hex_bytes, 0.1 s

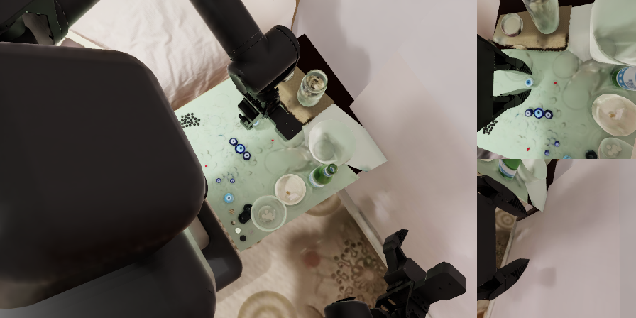R 406 826 -28, 55 59 59, 73 0 -68, 94. L 44 962 302, 0 100 1, -74 1 -67, 35. Camera 986, 0 98 19, 100 0 0

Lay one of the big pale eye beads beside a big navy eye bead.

8008008008008008000007FF8008188008008009ED
